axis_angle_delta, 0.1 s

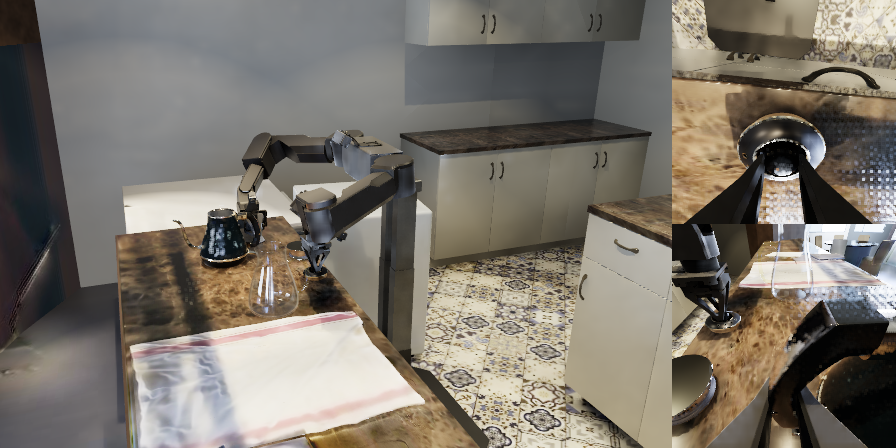R 492 -59 87, 2 97 -26, 100 -2 0, 19. L 353 154 37, 1 0 -100, -11 99 0, 29. Base. Camera 865 1815 811, -31 -89 -34, -94 33 0

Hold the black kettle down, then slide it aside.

right position: 0.0 0.0 0.0; rotation: -0.22 -0.11 0.97 0.1; gripper: 0.0
left position: 0.1 0.0 -0.1; rotation: -0.04 -0.71 -0.70 1.0; gripper: 0.0
base: 0.0 0.0 0.0
